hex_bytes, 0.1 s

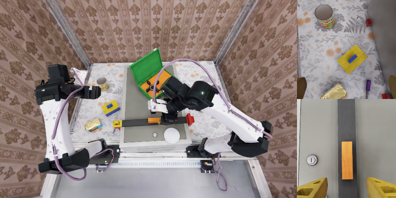R 37 554 225, -50 87 -2, -5 0 100, 44. L -325 541 368, 8 82 57, 99 -1 -13, 92. Camera 845, -3 87 50, 100 3 0

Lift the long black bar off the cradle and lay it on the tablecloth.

8078008587DF81D7F988980080080080080080000A
